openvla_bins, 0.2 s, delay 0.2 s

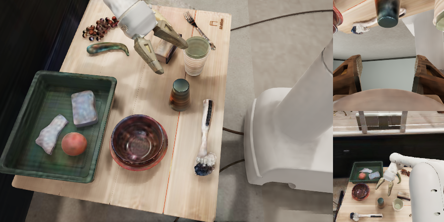R 15 -141 712, 65 71 27, 62 -70 36, 95. Camera 760, 0 -46 -89

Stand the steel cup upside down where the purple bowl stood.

done
